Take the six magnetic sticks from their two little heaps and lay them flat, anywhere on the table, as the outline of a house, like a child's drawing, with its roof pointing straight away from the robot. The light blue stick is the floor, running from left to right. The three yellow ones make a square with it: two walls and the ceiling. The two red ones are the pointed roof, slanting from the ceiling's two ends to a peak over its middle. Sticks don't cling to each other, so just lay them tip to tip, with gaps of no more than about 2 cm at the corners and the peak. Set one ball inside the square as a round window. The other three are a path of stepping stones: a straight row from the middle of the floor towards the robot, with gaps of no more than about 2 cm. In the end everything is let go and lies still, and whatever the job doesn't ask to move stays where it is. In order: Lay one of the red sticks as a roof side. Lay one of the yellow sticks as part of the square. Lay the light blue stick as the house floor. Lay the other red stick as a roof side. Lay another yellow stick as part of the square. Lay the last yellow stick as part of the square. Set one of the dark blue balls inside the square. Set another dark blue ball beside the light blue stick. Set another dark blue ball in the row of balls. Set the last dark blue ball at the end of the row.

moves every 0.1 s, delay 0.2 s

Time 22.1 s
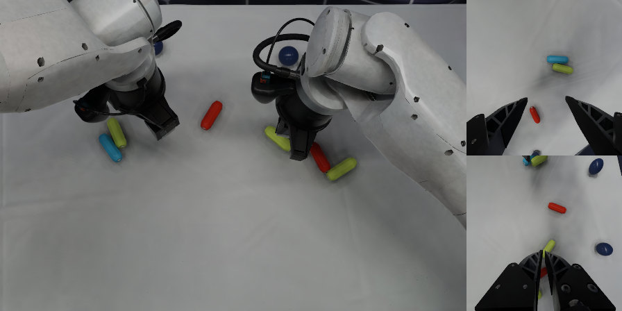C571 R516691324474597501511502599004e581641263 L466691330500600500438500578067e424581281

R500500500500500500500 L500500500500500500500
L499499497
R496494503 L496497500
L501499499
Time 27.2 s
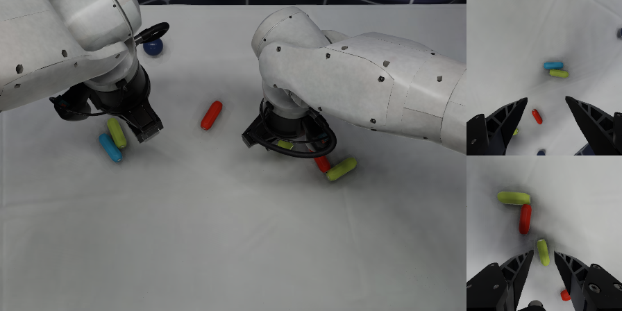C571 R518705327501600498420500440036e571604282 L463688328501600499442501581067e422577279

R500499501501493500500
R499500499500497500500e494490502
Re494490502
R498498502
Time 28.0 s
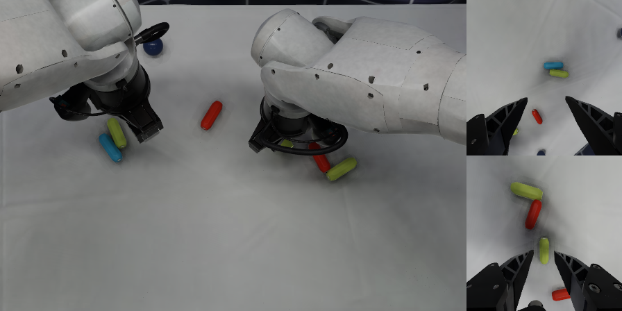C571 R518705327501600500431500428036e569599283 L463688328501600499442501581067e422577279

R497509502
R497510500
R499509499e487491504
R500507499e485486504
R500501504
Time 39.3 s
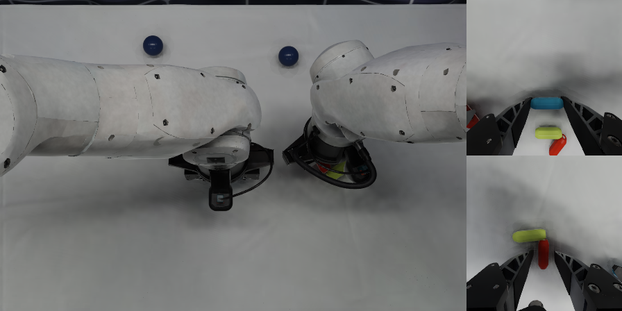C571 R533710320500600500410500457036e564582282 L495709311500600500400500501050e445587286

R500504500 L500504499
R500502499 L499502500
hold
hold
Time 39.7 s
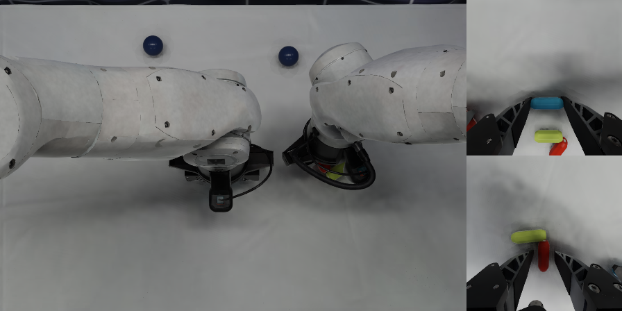C571 R533711320500600500410500457036e564583283 L495710311500600500400500501050e446588286

hold
R500500500500501500474 L500501501500500500514
R500500500500501500474 L500501500500500500512
R500500500500500500485 L500500500500500500508
R499500500500500500492
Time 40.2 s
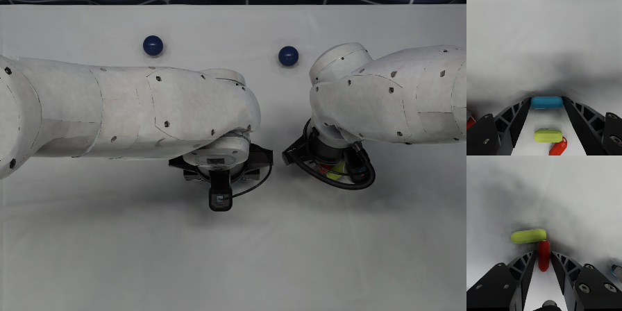C571 R533711320500600500409500458021e564583283 L495710312500600501400500500057e446588286

R498493501500500500492 L499493500
R496485501500500500492 L499485500
R489477507 L490477506500497499500
R483473512500499500490 L481474510500494499500
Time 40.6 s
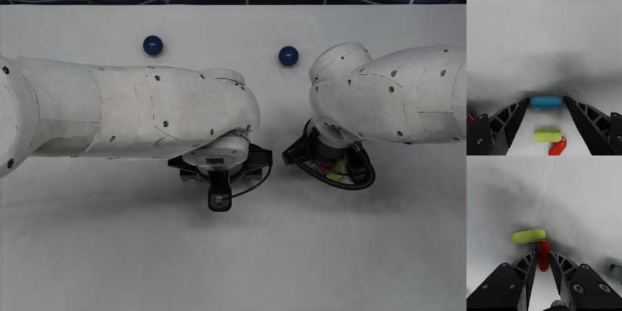C571 R533710319500600500409500458018e563582282 L494709311500600500400500501061e445587286

R478470516501498500490 L470471516500489500500
R477469518502497500490 L466470517500486500500
R476469517501497500490 L463470520501484500500e464487489
R475469517 L462471519501484500500e463490488
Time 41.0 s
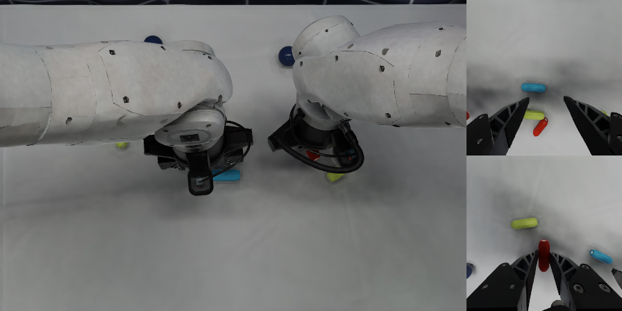C571 R526700322500600499410500456017e560577282 L485699315501600499401500489061e437580283

R476472517501498500490 L466473518500484499500
R479474516502497500490 L469474517500485500500
R483479512 L474480515501489500500
R486483510 L480484512501493500500
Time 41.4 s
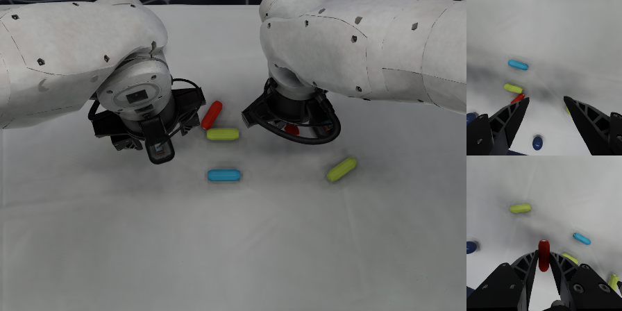C571 R518689328501600499412500453017e555573281 L470688322500600499406500467061e424575279

R492491506 L489491506500496500500
R496496504 L497496504e494502498
R498498501 Le496503499
R499498501
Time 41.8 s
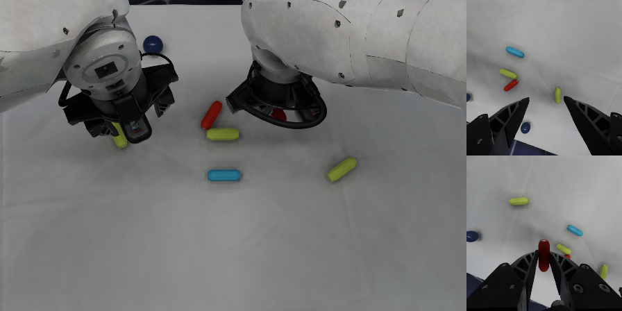C571 R513684330500600500412500452017e552571280 L463683325500600500409500459061e420573276

R499498501
R499498501
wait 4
R494507504 L494507502500500500475
R489514508 L489514505500500500475
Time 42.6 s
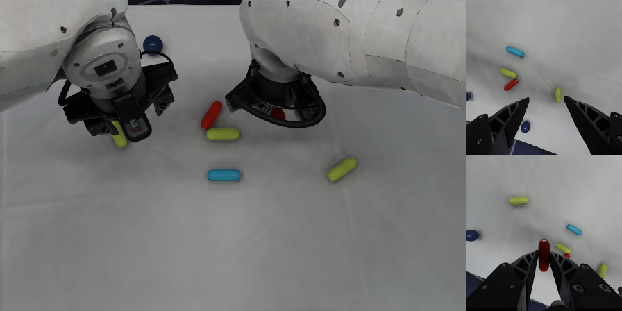C571 R513684330500600500412500452018e551571281 L463683325500600500409500458061e419574276

R485521507 L485521505500500500486
R484524507 L484523505
R485524506 L485523504
R486524505 L486522504
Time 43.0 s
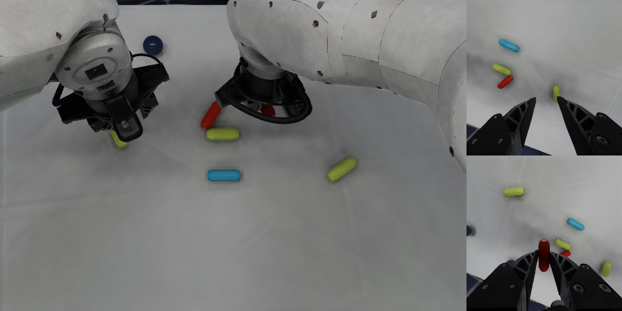C571 R509688334500600501412501453018e548576283 L459689327501600501409501458037e418577277

R487523505e480521505 L488521504500499500500
R488522504e480521503 L489520503
R490521504 L490519502e497517502
R491521503 L491519502e497517502
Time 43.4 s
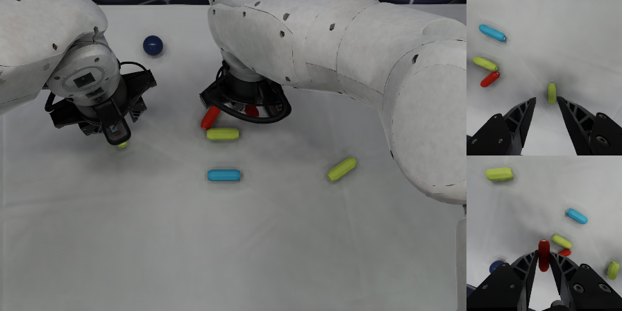C571 R504696337500600500412500453018e541585285 L454697330501600501409501458037e418583278

R494520502 L495517501
R495518501 L497515501499499500500
R498512499 L498509500
R499511499 L499509500
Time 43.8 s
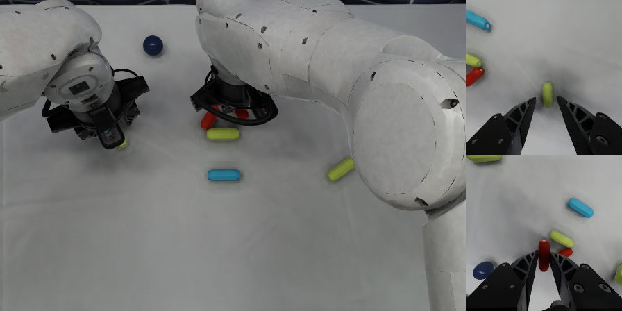C571 R500703339500600501412500453018e537592285 L451704331501600501410501457037e417588279

R500510500 L500509500
R500510499 L499509499
R500509499e492506499 L499507499
R500508500e492505499 L500506499
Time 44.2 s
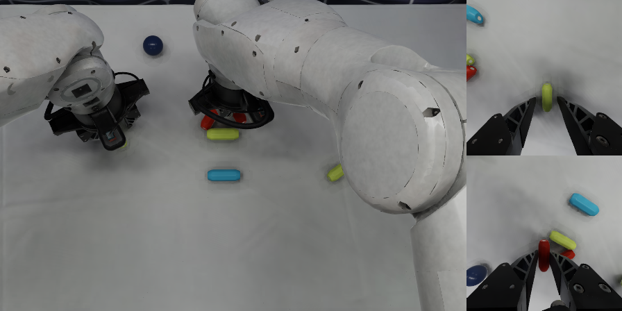C571 R499707339500600500412500453018e535595285 L451707331501600500410501456037e418590280

R500506500 L500506499
R500505499 L500505499
R501506500 L500505499
R501507500 L500505500
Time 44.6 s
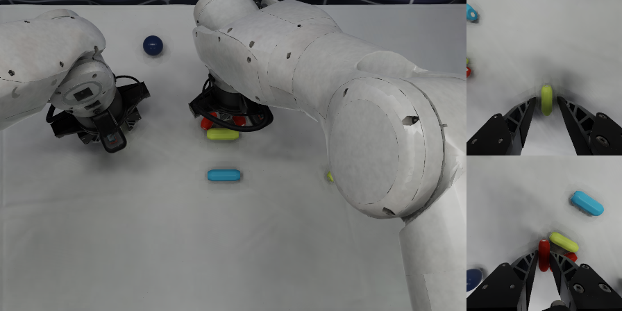C571 R499709339500600500412500453018e534597285 L450709331501600500410501456037e418592280

R501506499 L500504500
R500503499 L500502500
hold
hold
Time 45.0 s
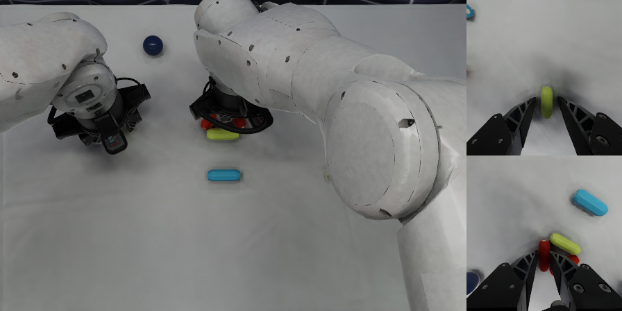C571 R499711339500600500412500453018e534598285 L450711331501600500410501456037e419593280

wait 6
R500500500500500500519 L500500499500500500472
R500500500500500500519 L500500499500500500472
R500500500500500500514 L500500500500500500484
L500500500500500500493
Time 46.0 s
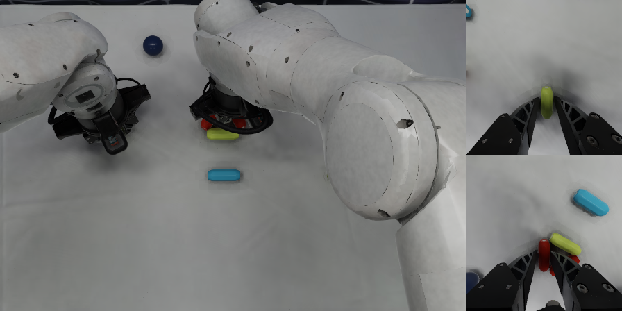C571 R499711339500600500412500452028e533598285 L450711331500600500410500457022e419593281

R501493500 L502492499500501500492
R501485500 L504485499500501500492
R507480497500504500500 L511480498501504500490
R512478494500507500500 L517479497501507500490
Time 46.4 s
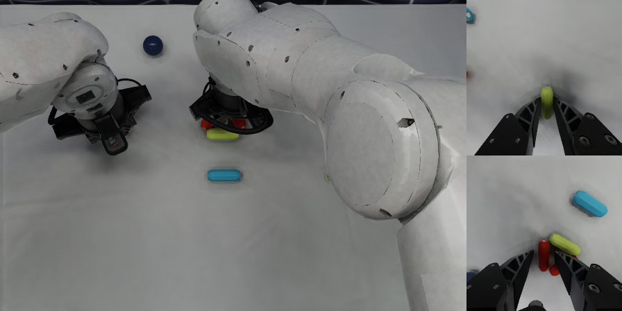C571 R499710338500600500412500452036e534596285 L451710330500600500410500457018e419592280

R519477490500512500500 L521479495500509500490
R523476489500516500500 L523478495500510500490
R526475487500517500500 L525477494500511500490
R528475487501518500500 L525477494500512500490e502491499
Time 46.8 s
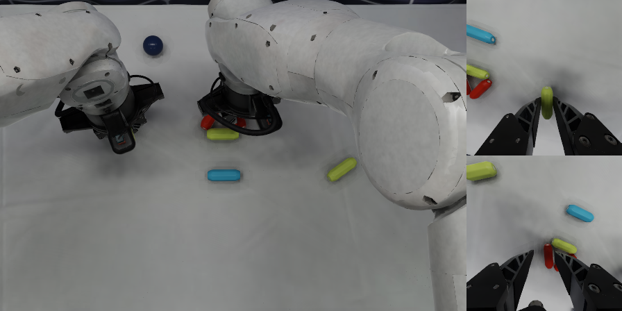C571 R505703335500600499407500464036e539586285 L457702328500600500406500466018e420586280

R529475486501518500500 L525478494501512499490e501492499
R529475486500517500500 L526478493501511499490
R528475486500517500500 L525478493500511500490
R527476487501518500500 L525479494500511500490
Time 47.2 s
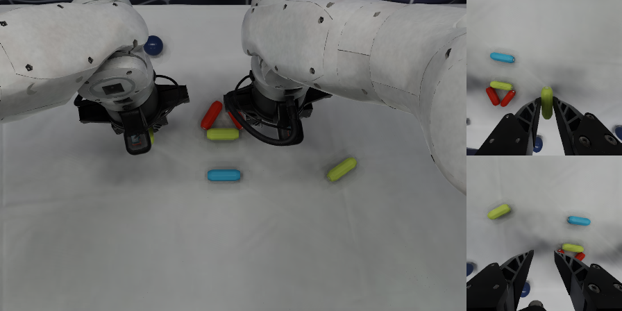C571 R515694329500600499401500489036e546574282 L467694326500600500402500482018e421582280

R523480488500517500500 L521482495500510499490
R520482489500516500500e522484488 L519484495500509500490
R516486491500512500500e520488490 L515487497501506500490
R511488492500508501500 L513489497501503500490e501499500
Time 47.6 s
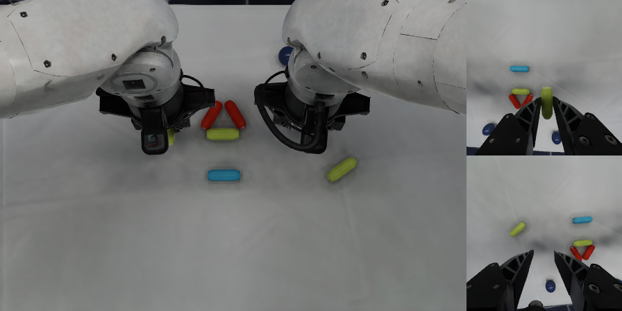C571 R526686324501600499401501514036e553565277 L475686323500600500400500496018e425578280

R506493496500504501500 L506493498e498501500
R502496499 L504498499
hold
hold
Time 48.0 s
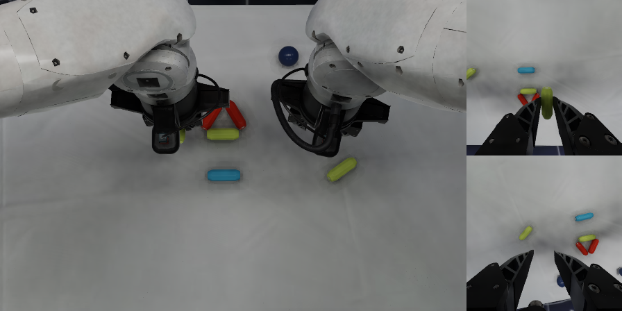C571 R530683322500600500403500524036e558561275 L479683323500600501400500501018e426577280

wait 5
R505508496500503500500 L502508499
R511515493500506500500 L505516498
R515521489499511500500 L507522496
R514523489499516500500 L507523497
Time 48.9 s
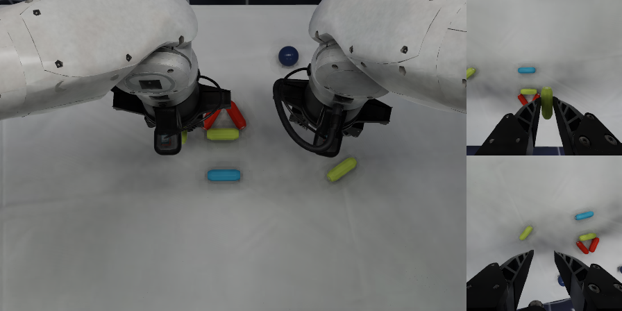C571 R531684321500600500404500527036e559562275 L480685323500600501400500500018e426579281

R513524489499517500500 L506523497
R513524489499517500500 L505523497
R512523490499517500500e514516504 L504522497e502518504
R511522490499517500500e515517504 L503520497e502518504
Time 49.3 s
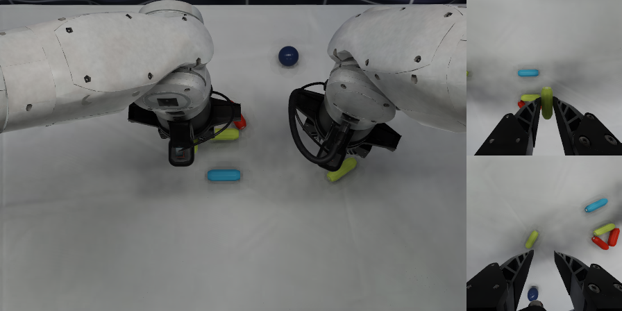C571 R537692319500600500412500548036e562566276 L483693322500600501400500501018e429584283

R507521491499517501500 L504518497
R506520492499517500500 L504517499
R505519494500517500500 L503516499
R504517496500515501500 L501515499
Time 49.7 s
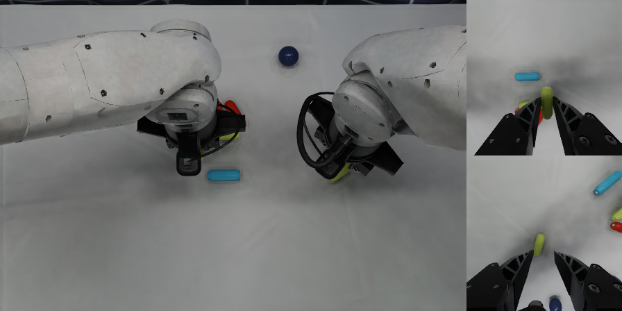C571 R541700316500600500427500568036e567571278 L485701321500600501400500500018e431590284

R502511497499509501500 L500510499
R501509499500505500500 L499508499
R500509500500504500500 L500508500
R500509498500503500500e505510502 L500508499
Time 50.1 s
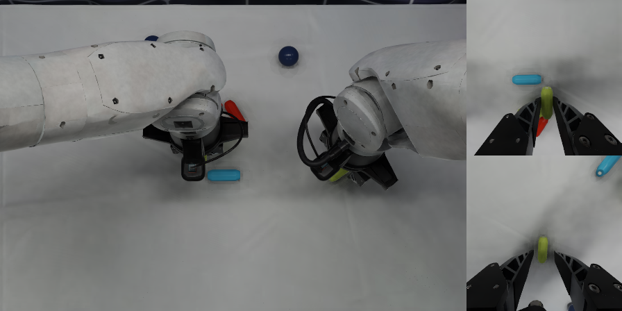C571 R543706315500600500440500580036e568575279 L486706321500600500400500500018e433593285

R500508499e505509501 L499507500
R500507499 L499506500
R500507500 L499505500
R500505500 L500504500
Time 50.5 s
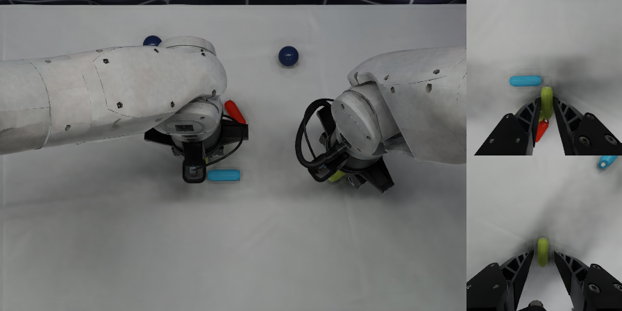C571 R543708314500600500443500582036e569578280 L486708321500600500400500500018e433595285

R499505500 L499504500
R499506500 L499505500
R499505500 L499504500
R499503500 L500502500
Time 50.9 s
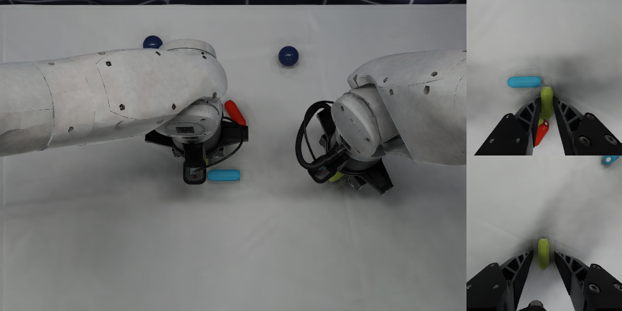C571 R543710314500600500443500582036e569580280 L486710321500600500400500500018e434596286

Le497504500
Le496504499
hold
hold
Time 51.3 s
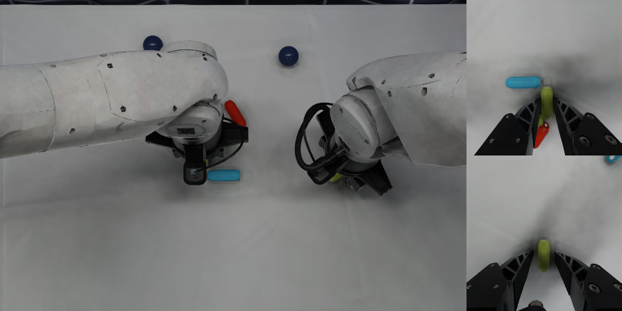C571 R543711314500600500443500582036e569580280 L486711321500600501400500501018e434597286

hold
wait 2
R500500500500500500473 L499500500500500499540
R500499500500500500474 L499500500500500499539
R500499500500500500485 L500500499499500500529
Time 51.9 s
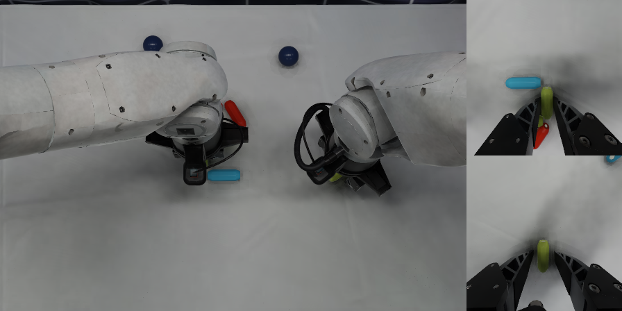C571 R543711314500600500443500582030e569580281 L486711321500600501400500501022e433597286

R500499500500500500492 L501500498499501500510
R498491501500500500493 L497492501
R496484501500499500493 L492484503501499500500
R489476503500494500490 L480476510502497500500
